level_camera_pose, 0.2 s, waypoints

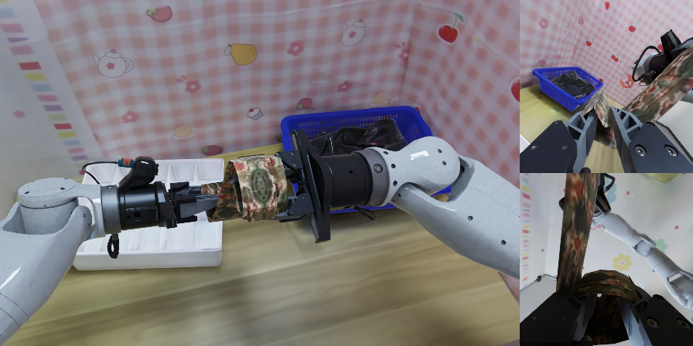R -18 393 294, -95 -17 -26, 19 34 -92, 25. L -65 550 395, 95 18 26, 32 -49 -81, 16. Camera 800, 0 78 63, 100 0 0
R496598324405483474519534408025 L484638349595518526532451419016

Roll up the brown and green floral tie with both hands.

R496599324405483474519534408034 L482636348595517526531451419050
